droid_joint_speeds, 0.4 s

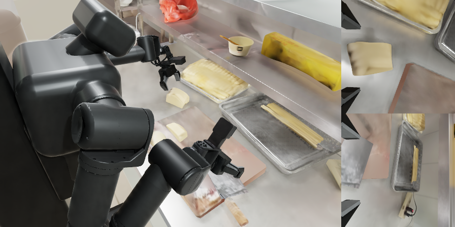R joints 21 -9 -9 -161 -20 80 -1, 356 -216 192, 79 15 -59, 17 -99 -1, 107. L joints -26 52 -23 -84 -8 33 -74, 482 391 82, 18 -35 -92, -89 -45 0, 107. Camera -68 -596 818, 37 68 -63, 88 -47 0

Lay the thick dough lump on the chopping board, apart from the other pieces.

[0.00, 0.00, 0.00, 0.00, 0.00, 0.00, 0.00, 0.00, -0.02, -0.05, -0.03, 0.06, -0.02, -0.03, 0.03, 0.00]
